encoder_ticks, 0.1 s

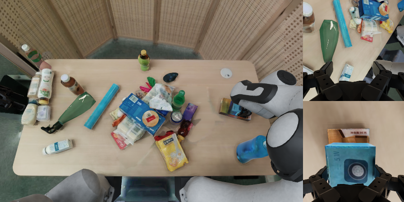R joints -29 14 -1 -140 0 154 30, 421 -490 67, 0 0 -100, -97 26 0, 85. L joints 40 -2 7 -119 -18 86 46, 334 490 311, -10 -57 -81, -62 -60 50, 79. Camera 125 -17 907, 36 1 -93, 2 -100 0
1717,2203,2040,450,2052,3798,2390,85,2501,2028,2129,698,1838,3027,2574,79

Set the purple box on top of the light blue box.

1718,2165,2040,447,2050,3763,2393,85,2501,2028,2129,698,1838,3027,2574,79
